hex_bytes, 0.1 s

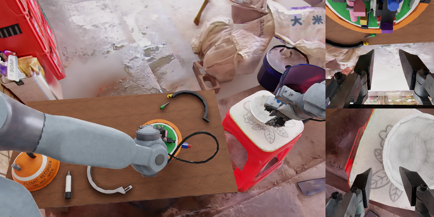R 429 788 402, -4 96 28, 53 -22 82, 39. L -38 746 353, 0 78 63, -100 0 0, 33. Camera 1381, 0 87 50, 100 0 0

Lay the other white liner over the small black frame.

8167FE8837DD7C986BB53800800800800800800A9A
